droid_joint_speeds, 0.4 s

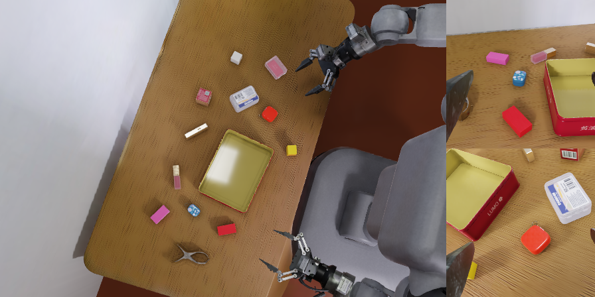R joints -122 34 67 120 54 -25 -29, 342 -291 196, 56 54 -63, 54 -81 -22, 88. L joints 126 -74 -34 -135 -8 -8 1, 301 209 224, 95 -16 -26, -17 -99 -2, 88. Camera 445 180 1448, 5 -16 -99, -95 -31 0

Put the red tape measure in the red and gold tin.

[0.43, -1.30, -0.92, -0.44, 0.54, 0.49, 0.10, 0.00, 0.00, 0.00, 0.00, 0.00, 0.00, 0.00, 0.00, 0.00]
